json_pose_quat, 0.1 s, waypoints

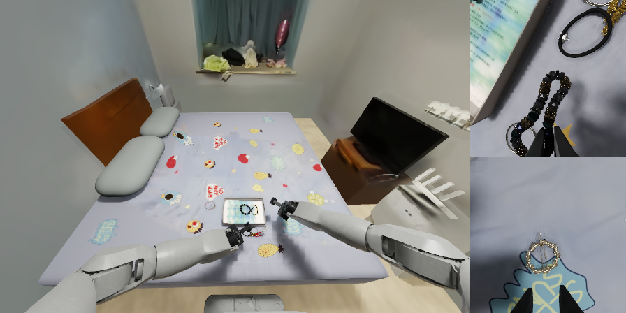R 575 -258 98, 36 -3 -93, 73 -60 31, 18. L 436 54 100, 40 -10 -91, -81 -50 -30, 7. Base. Camera 155 62 1022, 71 0 -70, 0 -100 0
{"right": {"position": [0.575, -0.258, 0.098], "rotation": [0.096, 0.881, 0.434, 0.159], "gripper": 0.018}, "left": {"position": [0.436, 0.054, 0.100], "rotation": [0.060, -0.842, 0.496, -0.202], "gripper": 0.007}, "base": [0.000, 0.000, 0.000]}

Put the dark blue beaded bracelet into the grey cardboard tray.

{"right": {"position": [0.575, -0.258, 0.097], "rotation": [0.097, 0.882, 0.433, 0.160], "gripper": 0.020}, "left": {"position": [0.440, 0.054, 0.103], "rotation": [0.061, -0.841, 0.494, -0.211], "gripper": 0.003}}
